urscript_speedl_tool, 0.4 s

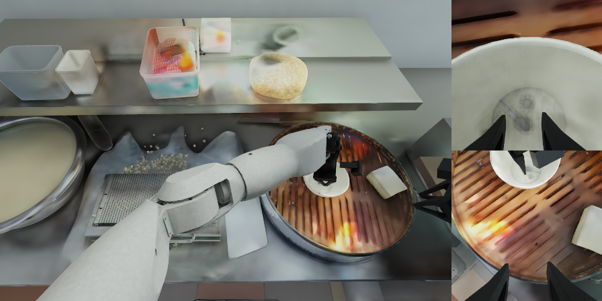R 497 535 216, -36 86 36, 72 1 70, 35. L 355 713 368, 32 94 -10, -32 0 -95, 33. Base. Camera 849, 0 82 57, 100 0 0

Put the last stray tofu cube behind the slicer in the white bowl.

speedl(in_tool([0.000, 0.000, 0.000, 0.00, 0.00, 0.00]), a=5) # right
rq_move(154) # right
speedl(in_tool([0.006, 0.033, -0.108, -0.03, -0.02, 0.01]), a=5) # left
rq_move(160) # left
set_base([0.000, 0.000, 0.000])
